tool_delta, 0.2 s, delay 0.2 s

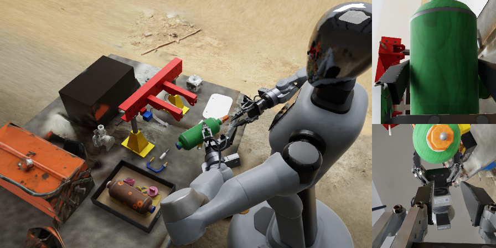R 216 990 879, -82 16 -55, 35 90 -26, 34. L 91 1012 853, -12 25 96, 23 95 -22, 76. Camera 1189, 1 75 66, 100 -1 0

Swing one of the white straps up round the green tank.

R547506429499507420486 L488481573502478502459
